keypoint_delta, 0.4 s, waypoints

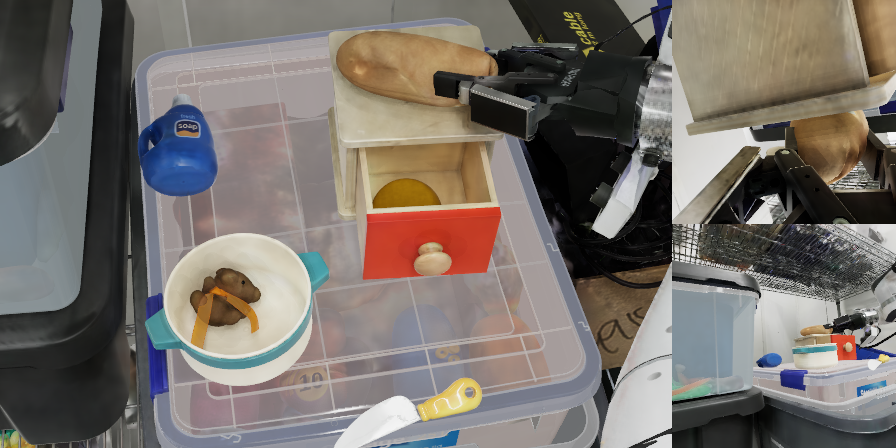R 106 636 671, -90 18 41, -44 -27 -86, 45. Camera 1030, 0 79 62, 100 0 0

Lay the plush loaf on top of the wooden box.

R502502505514506525489492483
